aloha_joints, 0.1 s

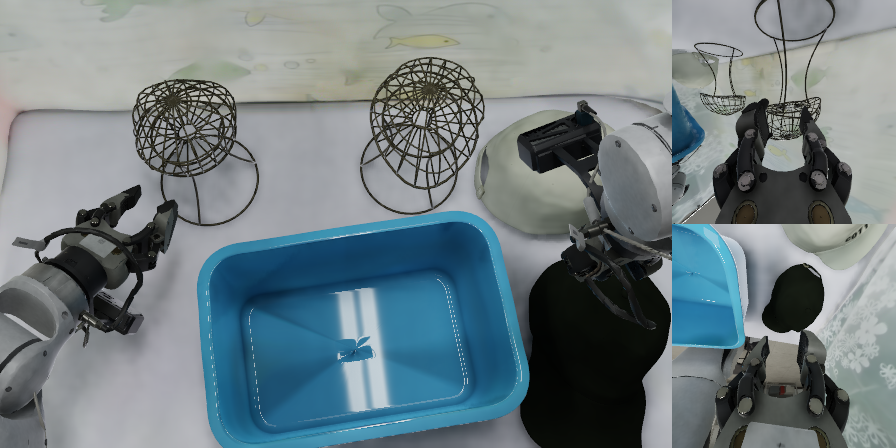R joints 55 -67 -65 -101 51 18 54, 405 -235 257, -1 -10 -99, 34 -94 9, 41. L joints 82 -74 -94 -95 -112 34 33, 513 239 149, 75 -47 -46, 52 85 -3, 40. Camera 239 29 919, 30 -1 -95, -2 -100 0
[1.422, -1.298, -1.646, -1.651, -1.956, 0.597, 0.581, 0.33, 0.963, -1.171, -1.133, -1.761, 0.883, 0.310, 0.951, 0.34]

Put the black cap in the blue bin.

[1.422, -1.298, -1.646, -1.651, -1.956, 0.597, 0.581, 0.33, 0.964, -1.170, -1.128, -1.816, 0.980, 0.492, 0.886, 0.34]
